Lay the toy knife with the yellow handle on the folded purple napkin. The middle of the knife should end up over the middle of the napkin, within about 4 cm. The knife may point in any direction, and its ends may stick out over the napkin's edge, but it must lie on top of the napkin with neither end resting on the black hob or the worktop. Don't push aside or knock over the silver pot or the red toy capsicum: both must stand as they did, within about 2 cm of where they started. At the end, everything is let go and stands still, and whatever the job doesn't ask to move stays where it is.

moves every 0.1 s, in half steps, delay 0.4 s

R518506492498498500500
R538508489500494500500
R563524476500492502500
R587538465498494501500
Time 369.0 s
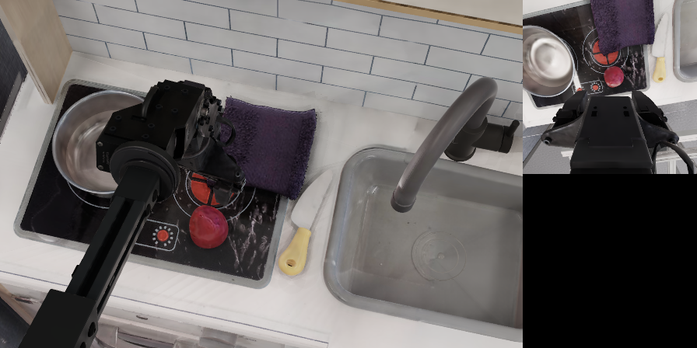C567 R484683325502600504408500540056

R596554461494496501500
R591562462494498501500
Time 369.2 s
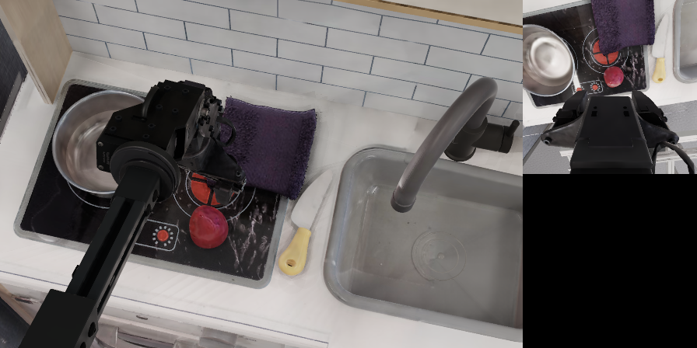C567 R487684324501600505406500535056

R565558470495498503500
R544552478495498503500
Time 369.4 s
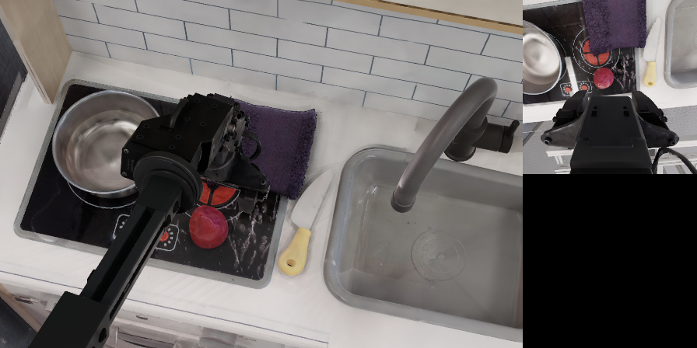C567 R496688320501600504405500531056

R521530491
R507512498
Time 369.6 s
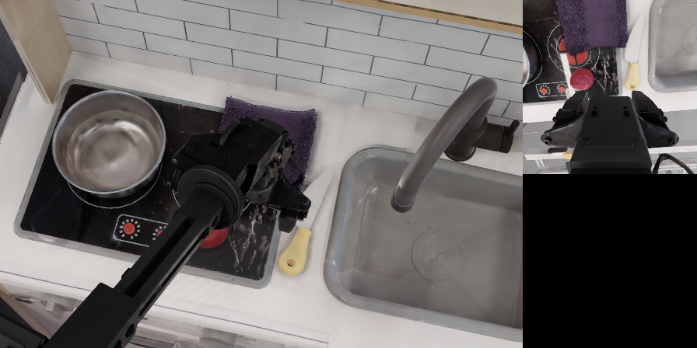C567 R502692318501600503404500529056

hold
hold
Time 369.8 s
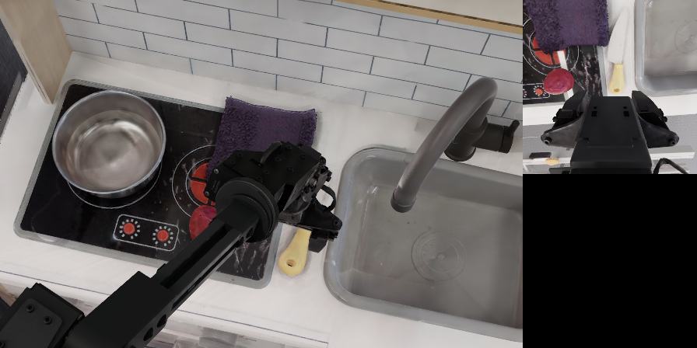C567 R507697316500600501404500528056

hold
R503500503
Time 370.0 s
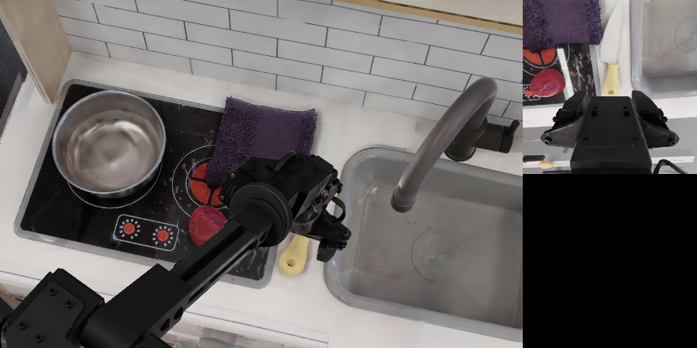C567 R507699315500600500404500529056

R503500503
hold
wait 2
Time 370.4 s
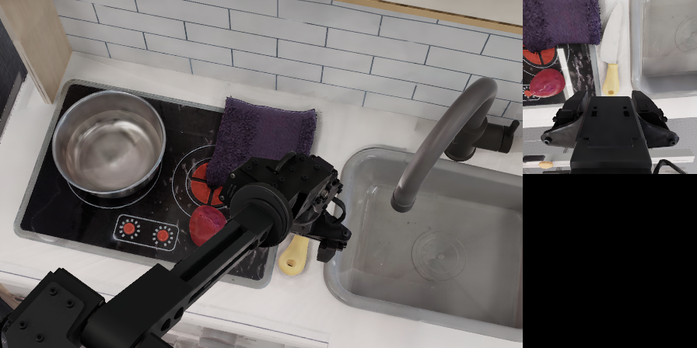C567 R507699315500600500404500529056

hold
R502520500
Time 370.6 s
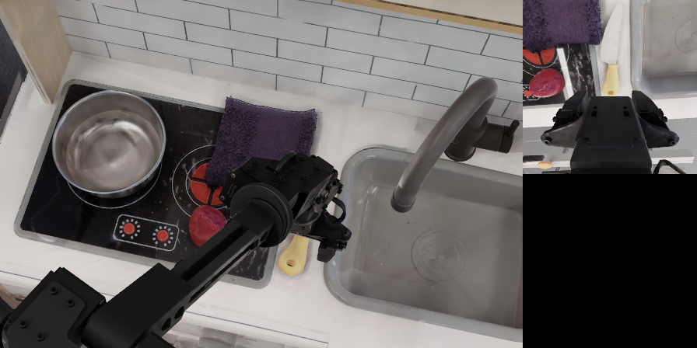C567 R508699315500600500404500529056

R502542499
R498550493
R494548490
R496536493
R495526495
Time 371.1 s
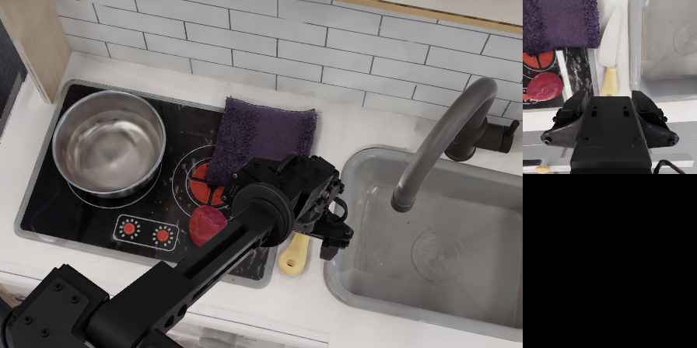C567 R509702317501600502404501528056

R495514495498498501460
R495506495498498501460
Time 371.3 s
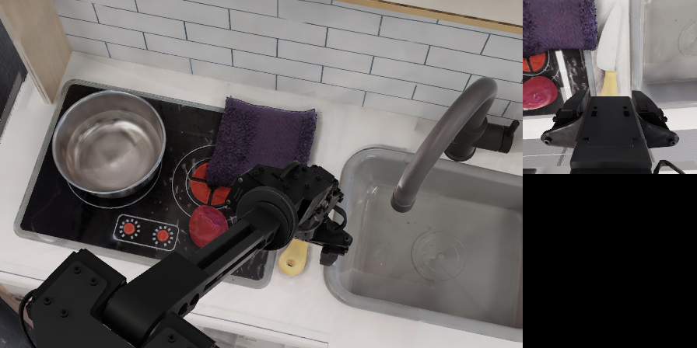C567 R509707316501600502404500528056

R497502495500500500460
R497502495498500500475
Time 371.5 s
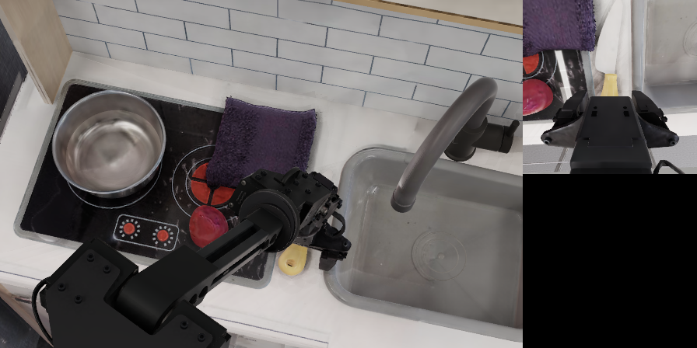C567 R509709316501600501404500529056

R497502495498500501476
R497502495500500502476
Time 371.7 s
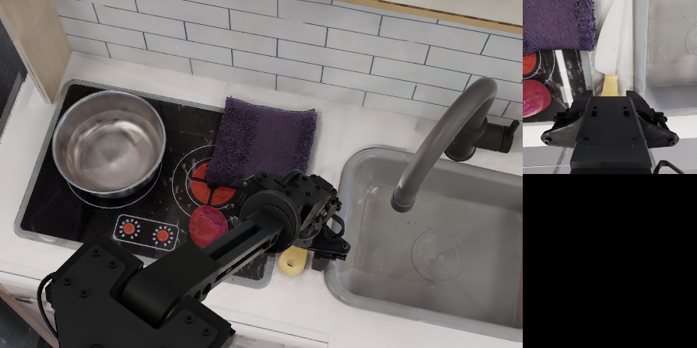C567 R508710316500600501404500528026

R496490501
R493480504
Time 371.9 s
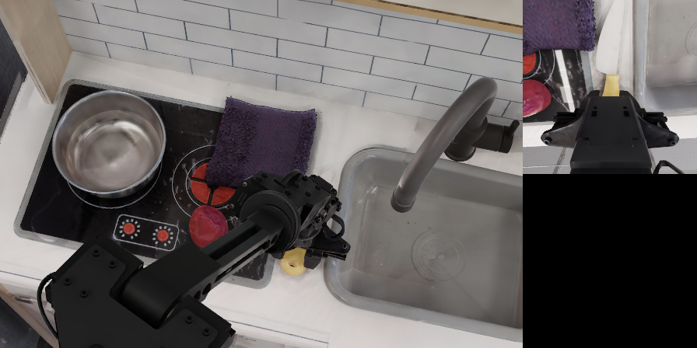C567 R508710316500600501404500528026

R491458510
R491440512
R497456512
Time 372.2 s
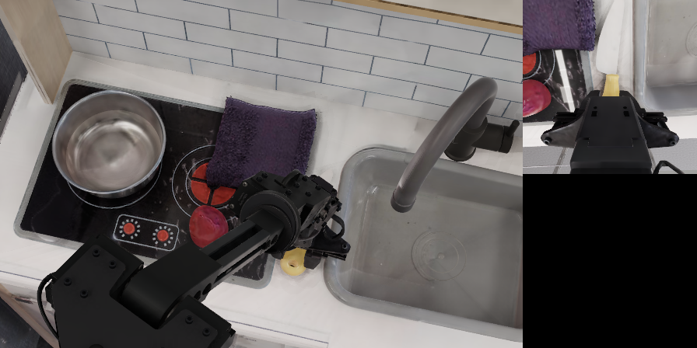C567 R508710316500600501404500528026

R503474515505500495490
R502488509
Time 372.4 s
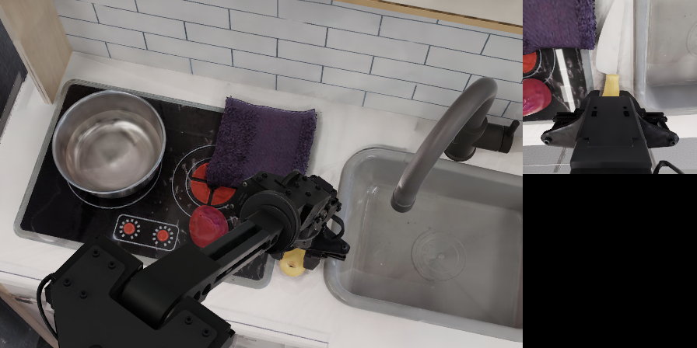C567 R507707314497600498404498528026

R500488508
R500490508
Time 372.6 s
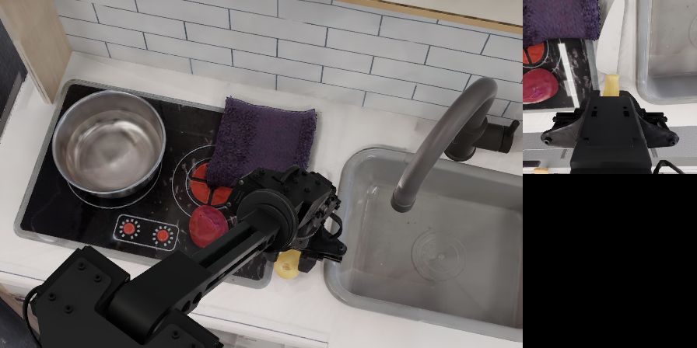C567 R507704315498600499404498529026

R500490508
R502492507
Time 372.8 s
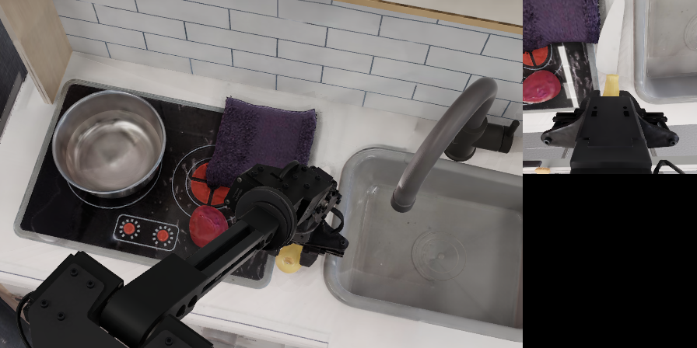C567 R507704315498600499404498529026

R500496502
hold
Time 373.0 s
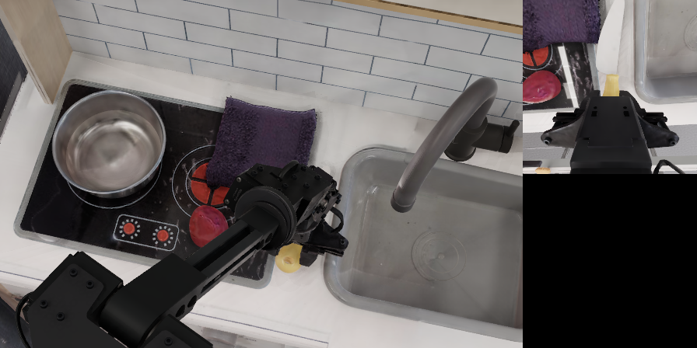C567 R507704315498600499404498529026

hold
hold
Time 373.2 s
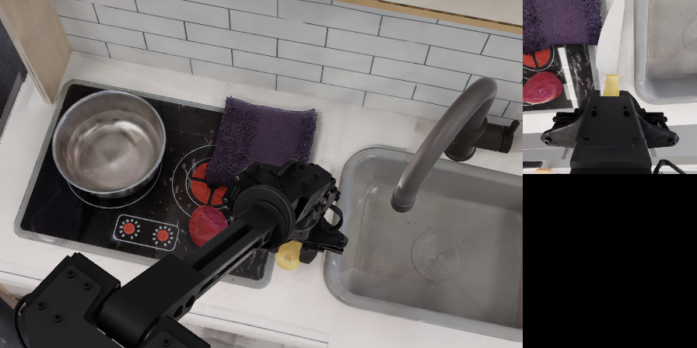C567 R507703316498600500404499529026

hold
R489492520498504500490
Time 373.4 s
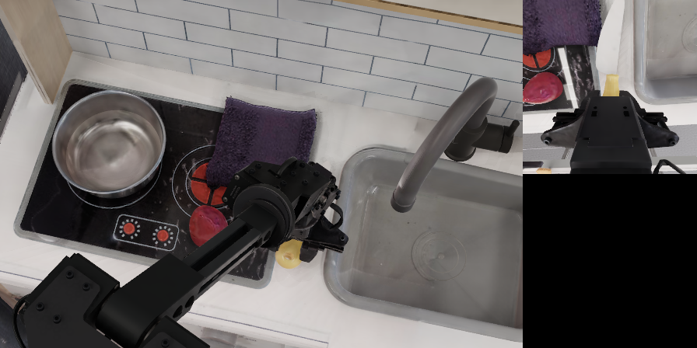C567 R507703316499600500404499529026

R480484538500510500490
R463488567500510500490
R451496583498512501490
R452508581498508501490
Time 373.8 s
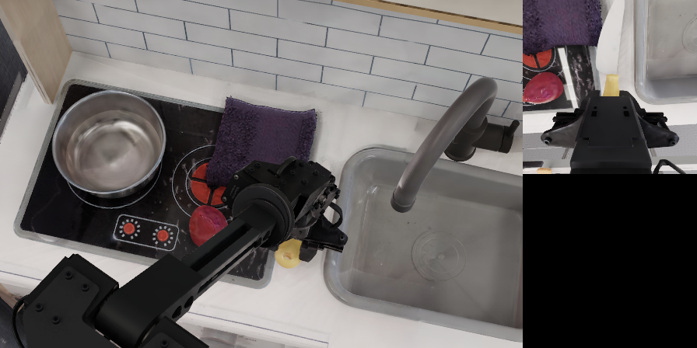C567 R506701318499600500406499533026

R454522569498508501490
R469536542498506501490
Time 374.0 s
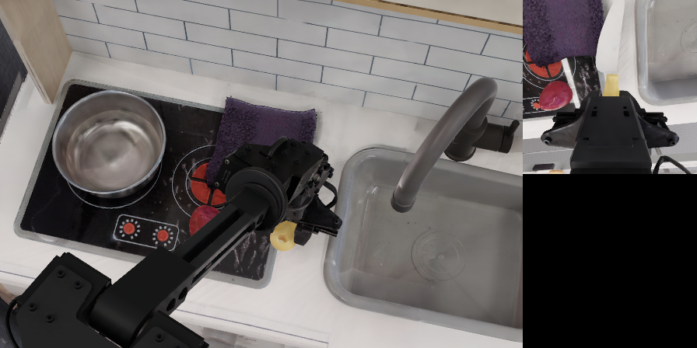C567 R504699323500600501408499538026

R481544520496502501490
R494540509
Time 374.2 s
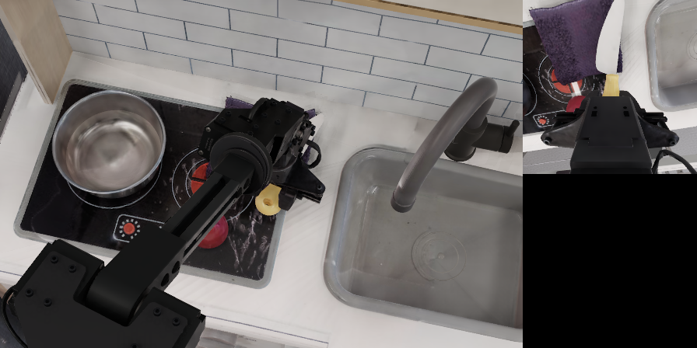C567 R500698332500600502409499542026

R501530504
R501520502
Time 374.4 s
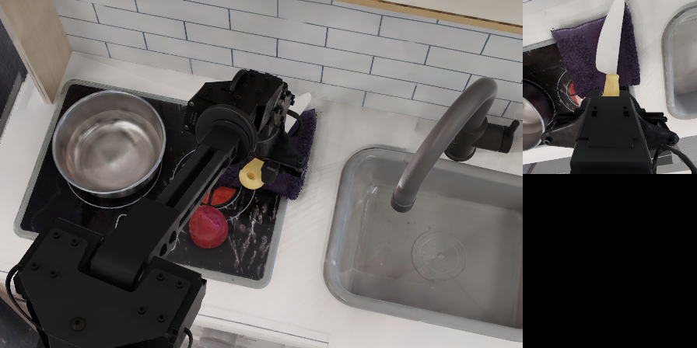C567 R496700337499600501410499544026

R501512502
R500510500
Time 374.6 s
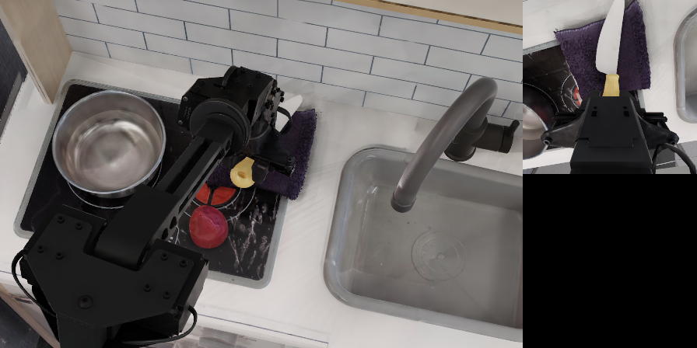C567 R495703337499600499411499546026

R502510500
R501508502
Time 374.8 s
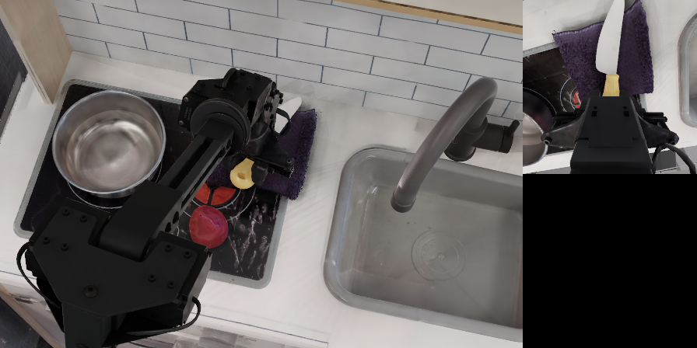C567 R496705338499600499411499546026

R500510500
R500506500
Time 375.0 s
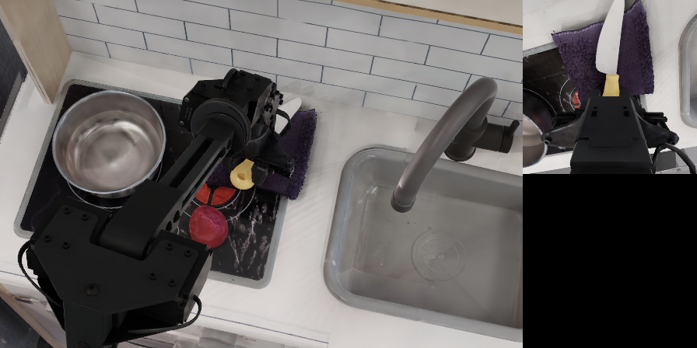C567 R496705338499600499411499546026

hold
R499504498
hold
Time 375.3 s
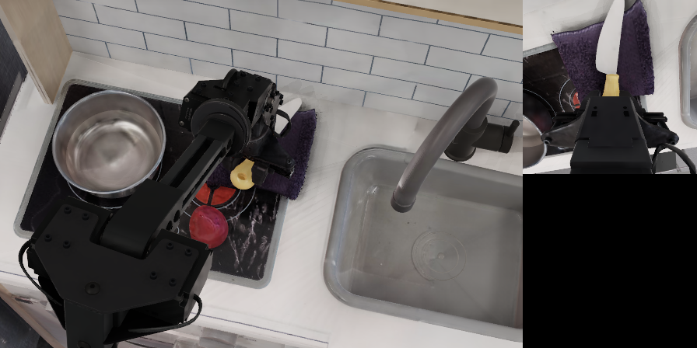C567 R496705338499600500411499546026

R500502500500500500514
R500500500500500500513
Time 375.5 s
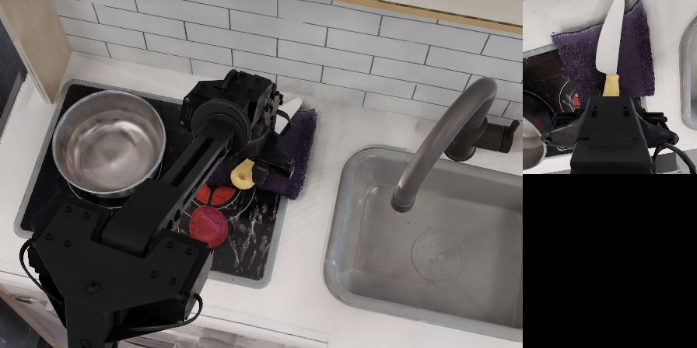C567 R496705338499600500411499546026

R500500498500500500510
hold
hold
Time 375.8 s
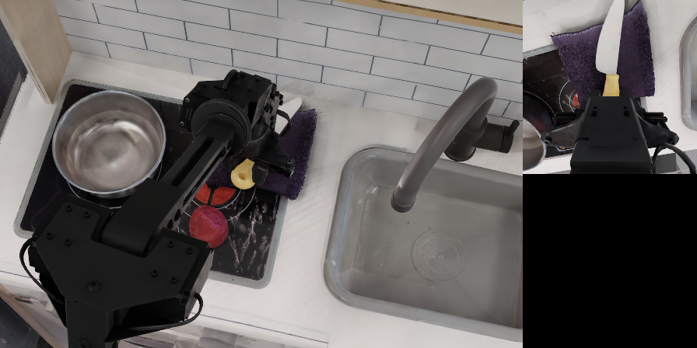C567 R496706338499600500411499546027

hold
R500484500
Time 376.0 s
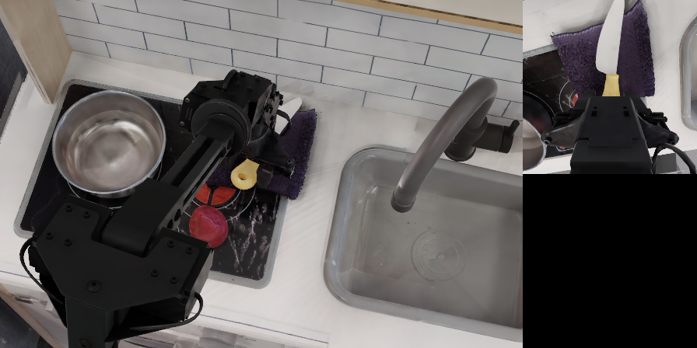C567 R496706338499600500411499546037

R500468500
R497438495500500502520
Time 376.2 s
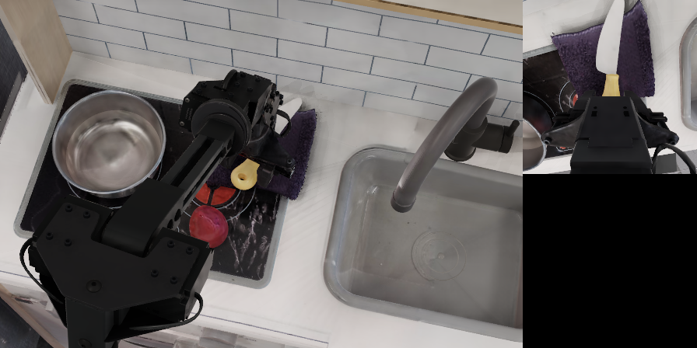C567 R496705338499600499411500545037

R498412493502500500520
R496408491504500499511
R494422482
R497454489
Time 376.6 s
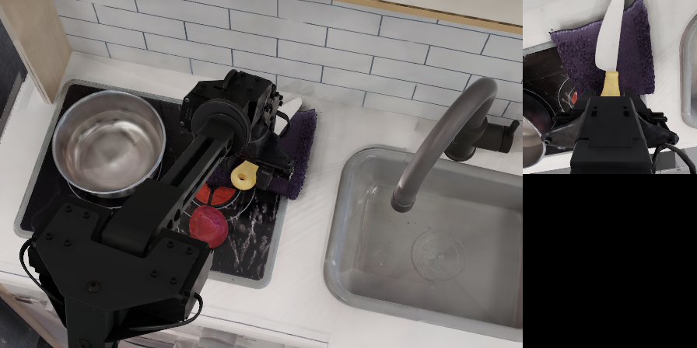C567 R495703336498600496411500545045

R501478496
R500490498
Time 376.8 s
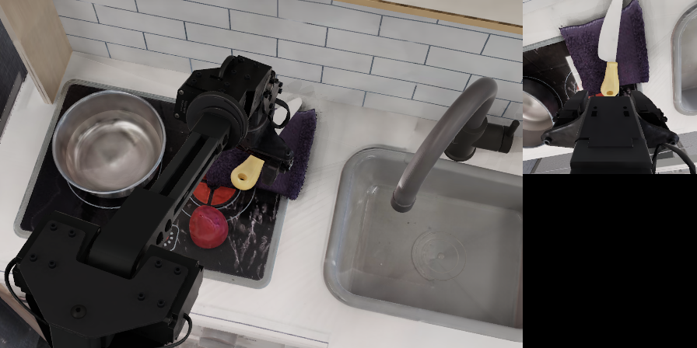C567 R495694336498600498411499545055

R500490498
R500490498
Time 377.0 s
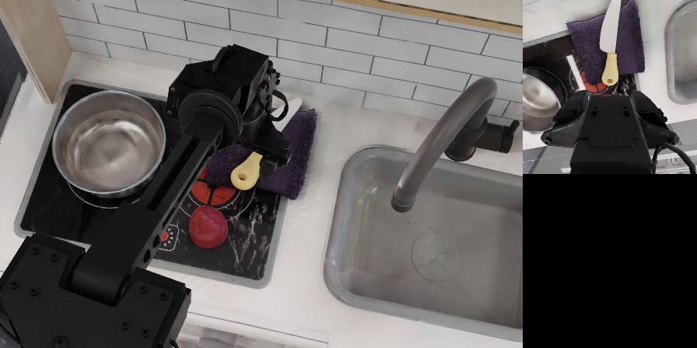C567 R494690335498600499411499545055

R500490498
R500492500
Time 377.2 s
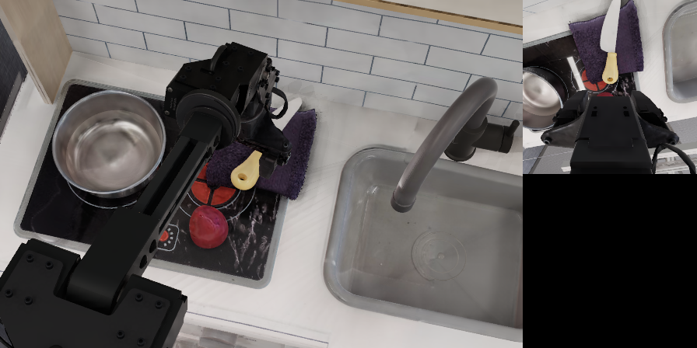C567 R494689335498600498411499545055

R500496500
hold
hold
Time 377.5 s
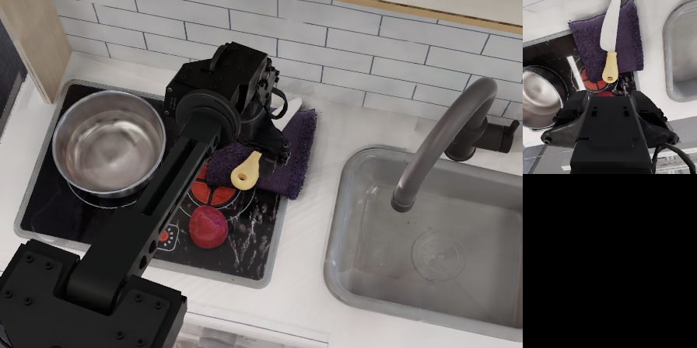C567 R494689334498600498411499545055

hold
hold
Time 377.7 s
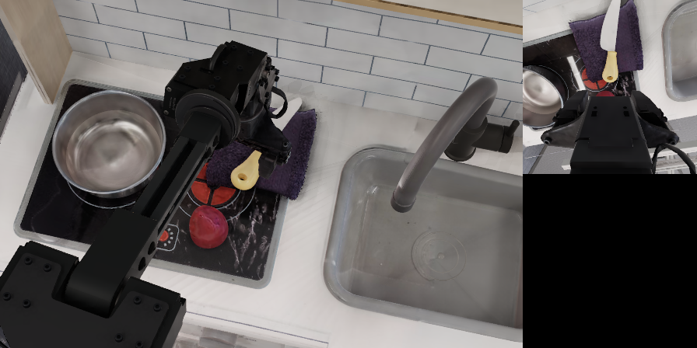C567 R494689335498600499411499545055

hold
hold
